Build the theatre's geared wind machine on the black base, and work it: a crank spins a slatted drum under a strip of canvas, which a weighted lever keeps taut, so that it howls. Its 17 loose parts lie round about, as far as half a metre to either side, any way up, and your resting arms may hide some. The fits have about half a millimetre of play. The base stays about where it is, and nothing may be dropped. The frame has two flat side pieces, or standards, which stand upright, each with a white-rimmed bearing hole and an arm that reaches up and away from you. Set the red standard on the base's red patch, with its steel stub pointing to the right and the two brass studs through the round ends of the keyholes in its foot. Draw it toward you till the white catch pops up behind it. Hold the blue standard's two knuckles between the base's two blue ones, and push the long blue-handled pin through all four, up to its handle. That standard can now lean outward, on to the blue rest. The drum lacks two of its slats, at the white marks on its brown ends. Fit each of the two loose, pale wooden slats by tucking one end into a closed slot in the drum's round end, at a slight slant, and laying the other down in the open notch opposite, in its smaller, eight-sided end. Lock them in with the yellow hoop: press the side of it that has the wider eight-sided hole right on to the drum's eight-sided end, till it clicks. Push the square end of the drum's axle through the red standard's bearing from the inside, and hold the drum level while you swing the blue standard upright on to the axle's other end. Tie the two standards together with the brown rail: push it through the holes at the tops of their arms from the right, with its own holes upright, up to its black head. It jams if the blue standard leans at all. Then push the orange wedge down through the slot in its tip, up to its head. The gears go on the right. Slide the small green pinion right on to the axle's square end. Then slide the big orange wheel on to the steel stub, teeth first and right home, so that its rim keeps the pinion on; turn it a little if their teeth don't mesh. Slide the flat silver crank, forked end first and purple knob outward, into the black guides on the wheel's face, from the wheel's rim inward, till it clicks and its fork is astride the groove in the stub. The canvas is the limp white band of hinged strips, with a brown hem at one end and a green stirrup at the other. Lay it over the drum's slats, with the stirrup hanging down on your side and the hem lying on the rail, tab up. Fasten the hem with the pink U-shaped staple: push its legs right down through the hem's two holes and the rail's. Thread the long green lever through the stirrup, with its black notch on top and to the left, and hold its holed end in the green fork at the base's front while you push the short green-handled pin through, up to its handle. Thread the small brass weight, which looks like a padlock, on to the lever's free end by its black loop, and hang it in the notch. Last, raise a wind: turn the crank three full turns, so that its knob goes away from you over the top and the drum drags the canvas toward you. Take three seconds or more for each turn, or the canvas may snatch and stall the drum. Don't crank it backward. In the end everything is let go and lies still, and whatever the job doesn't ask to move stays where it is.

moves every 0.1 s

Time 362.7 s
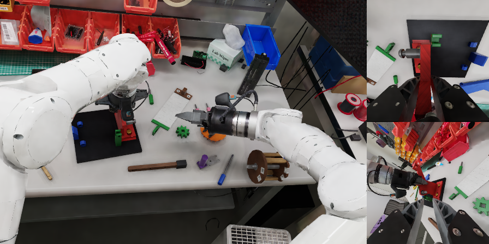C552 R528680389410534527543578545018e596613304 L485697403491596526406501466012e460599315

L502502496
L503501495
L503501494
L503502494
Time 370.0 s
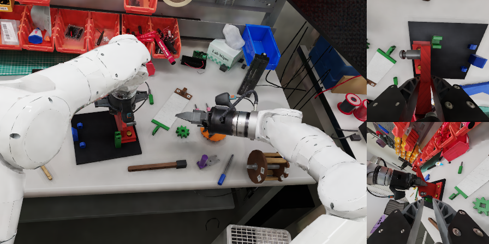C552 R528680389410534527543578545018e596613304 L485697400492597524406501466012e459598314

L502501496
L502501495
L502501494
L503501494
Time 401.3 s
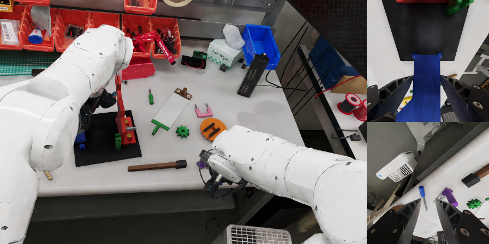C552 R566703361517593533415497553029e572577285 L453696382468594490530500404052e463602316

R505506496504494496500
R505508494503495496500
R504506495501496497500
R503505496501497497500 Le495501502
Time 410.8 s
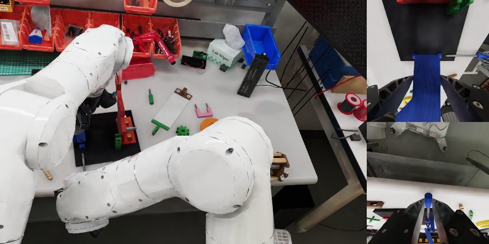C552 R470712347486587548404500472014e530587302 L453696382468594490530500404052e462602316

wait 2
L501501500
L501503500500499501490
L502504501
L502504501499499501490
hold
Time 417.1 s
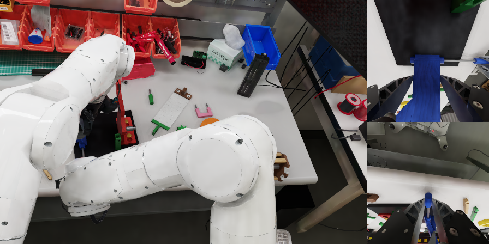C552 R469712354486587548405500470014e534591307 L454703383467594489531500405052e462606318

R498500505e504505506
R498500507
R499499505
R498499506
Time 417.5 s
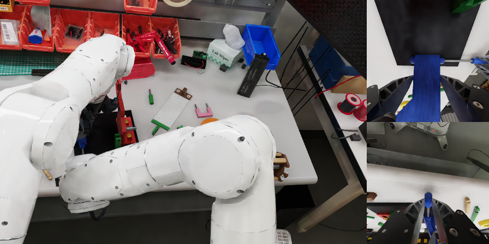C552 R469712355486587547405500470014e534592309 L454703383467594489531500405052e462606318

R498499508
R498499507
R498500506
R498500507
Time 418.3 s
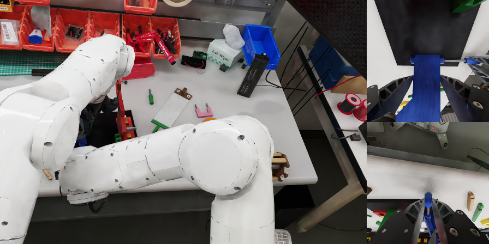C552 R467712360485587547405500470014e535594311 L454703383467594489531500405052e462606318

R498499506
R498500508
R499500507
R499499506
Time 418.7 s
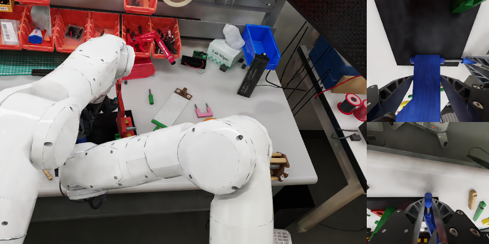C552 R467712362485587547405500470014e535595311 L454703383467594489531500405052e462606318

R498499507
R498500507
R499500506e503505505
R499500505e504505505
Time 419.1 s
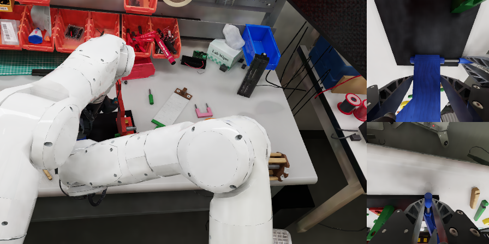C552 R466712364485587548405500470014e535596312 L454703383467594489531500405052e462606318

R499499505
R499499504
R499499504
R499499504
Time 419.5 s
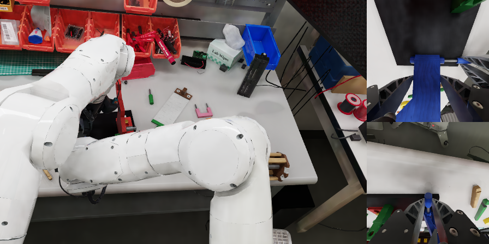C552 R466712365485587547404500470014e535597313 L454703383467594489531500405052e462606318

R499499506
R498499508
R498500508
R499499507
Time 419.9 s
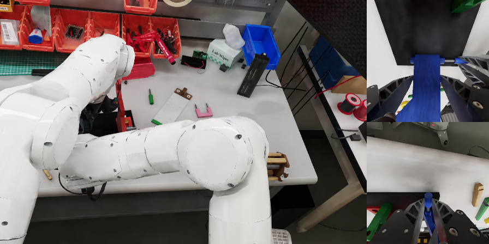C552 R465712366486587547405500470014e535597313 L454703383467594489531500405052e462606318

R499499507
R499499506
R499499506
R499499505e503505504
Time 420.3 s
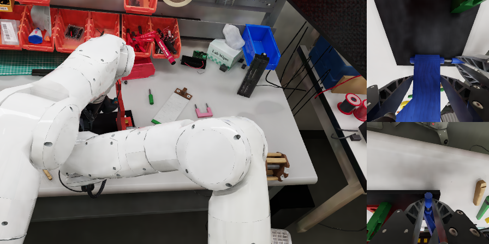C552 R465712368486587547405500470013e535598314 L454703383467594489531500405052e462606318

R499499507e503506505
R498499509
R500500500
R500500500
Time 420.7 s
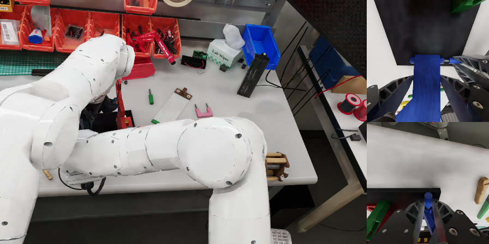C552 R464712369485587548404500471013e535599315 L454703383467594489531500405052e462606318

hold
hold
hold
hold
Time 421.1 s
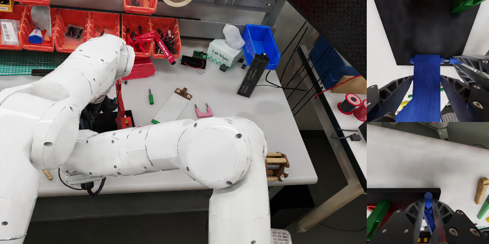C552 R464712369485587547404500470014e535599315 L454703383467594489531500405052e462606318

L500500500500500499514
hold
hold
L500500501500500500492
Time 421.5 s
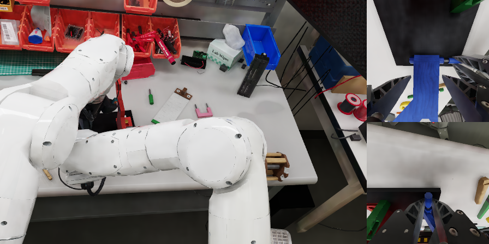C552 R464712369486587548404500470014e535599315 L454703382468594489531499405063e462606318

L500500500500500500491
L500500500500500500494
hold
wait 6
R499500502
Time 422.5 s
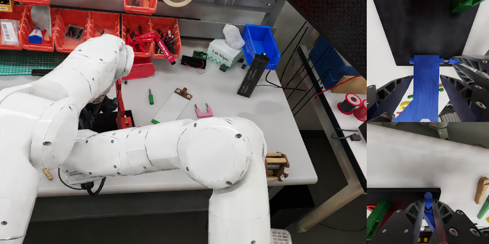C552 R464712370486587548404500470014e535599315 L454703382468594489531499405056e462606318

R499500503
R499500505
R498500505
R498500506
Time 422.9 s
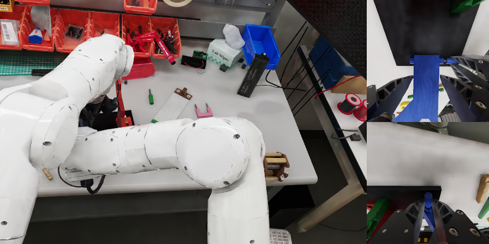C552 R464712371486587547404500471014e535600315 L454703382468594489531499405056e462606318

R498500506
R499500505
R499500504
R499500503
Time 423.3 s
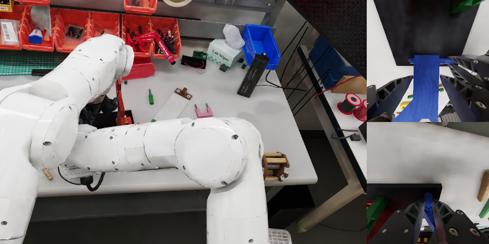C552 R463712373486587547404500470014e534601316 L454703382468594489531499405056e462606318

R499500504
R499500504e504505504
R500500500
R500500500500500500490
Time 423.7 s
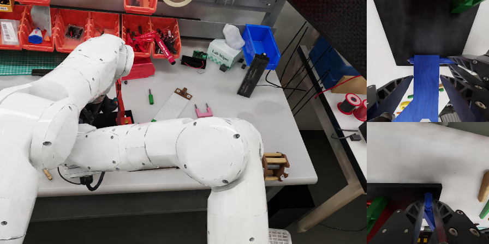C552 R463712373486587547405501470013e535601316 L454703382468594489531499405056e462606318

hold
hold
hold
hold
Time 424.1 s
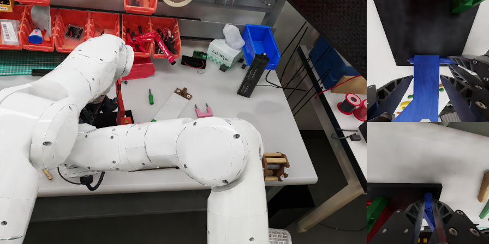C552 R463712373486587547405501470013e535601316 L454703382468594489531499405056e462606318

R500500501500500500514 L500500500500500500514
R500500500500500500511 L500500500500500500514
R500500500500500500508 L500500500500500500508
hold
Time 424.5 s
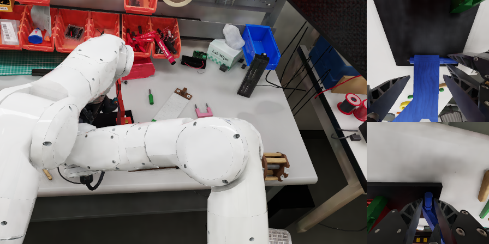C552 R463712373486587547405501470023e535602316 L454703382468594489531499405069e462606318

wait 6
L502494501
L503489501
L505483503
L506480503
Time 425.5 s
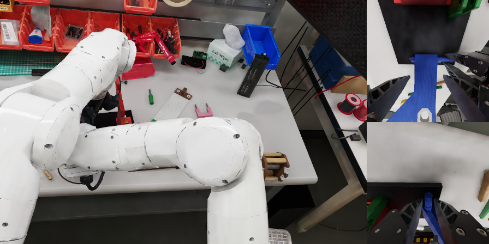C552 R463712373486587547405501470023e535601316 L456698382468594488532499405069e463605318

L506482504
L505486503
R501496498 L502492502
R501492496 L500497502
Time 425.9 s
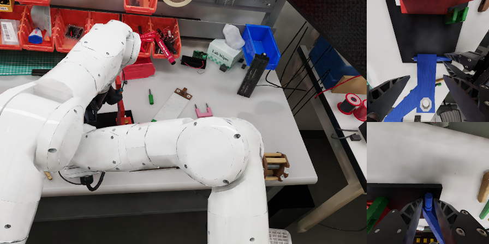C552 R464712372486587547405501470023e535601316 L457693383468594489531499405069e464604317

R500487494
R499485491500499500500
R494486487500496500500
R490487485501493501500
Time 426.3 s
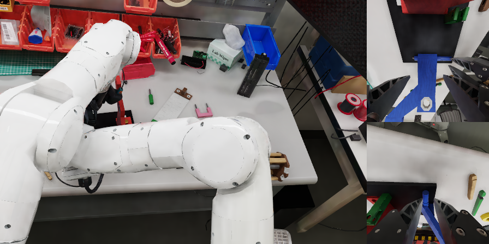C552 R462707367485587546406501467023e537598314 L457693384468594489531500405069e464604317

R484491482501489501500
R480495480500487501500
R477499480500486501500
R477502481500486501500
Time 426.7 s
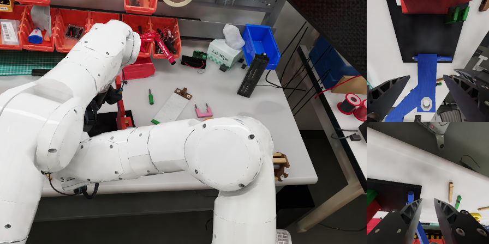C552 R454706360476587543413500450023e537596313 L457693384468594489531499405069e464604317

R482503485500489500500
R486503488500491500500
R487503489500492501500
R488503490500494501500
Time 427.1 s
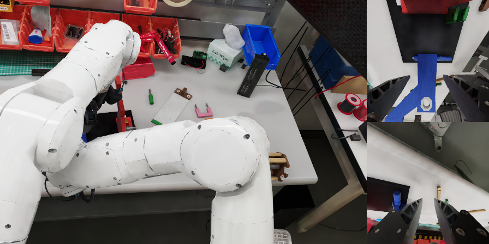C552 R449706355470587540420500440023e535596313 L457693384468594489531499405069e464604317

R491503491500495500500
R493502494500496500500
R494501495500497500500
R494501495500497500500
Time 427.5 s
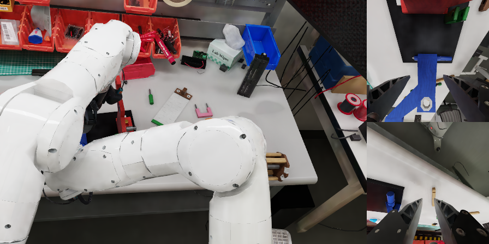C552 R447707353468587539423500437023e534597313 L457693384468594489531499405069e464604317

R492501495500496501500e501505504
R492501495500496501500e501506504
R495501496
R497500498
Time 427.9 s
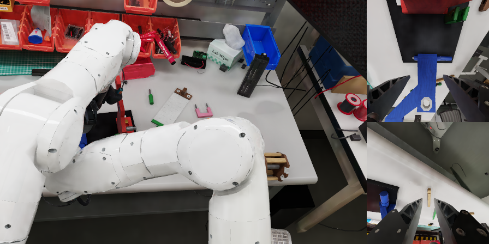C552 R445708352467586538425500434023e534598314 L457693384468594489531499405069e464604317

R498499499
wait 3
R498502501
R497505502
R497506503
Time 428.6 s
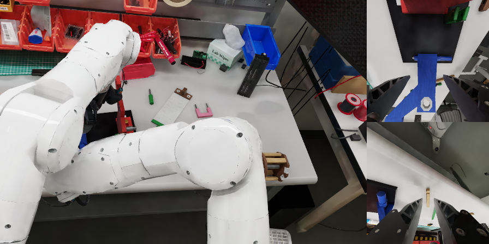C552 R444709352466586537425500433023e534599314 L457693384468594489531499405069e464604317

R497506503
R497506503500500499500
R497507503
R497507503e498510506
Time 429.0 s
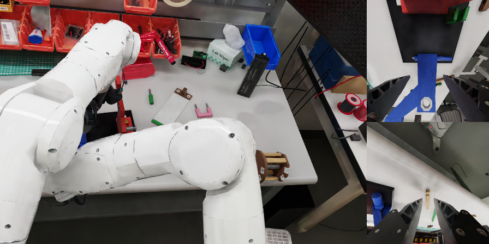C552 R443711353467587538426501433023e532601315 L457693384468594489531499405069e464604317

R498507504e500511507
R497507503
R498507504
R499505503
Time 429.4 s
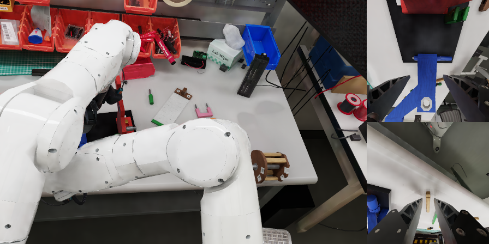C552 R442714354467587537425501433023e531604317 L457693384468594489531499405069e464604317

R498505502
R497505503
R498504502e502508505
R499502501e503507505
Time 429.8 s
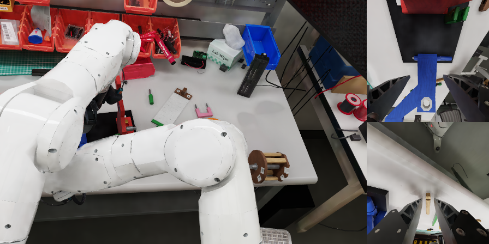C552 R441715354467587538426501433023e531605318 L457693384468594489531499405069e464604317

hold
hold
R501499502
R501499502
hold
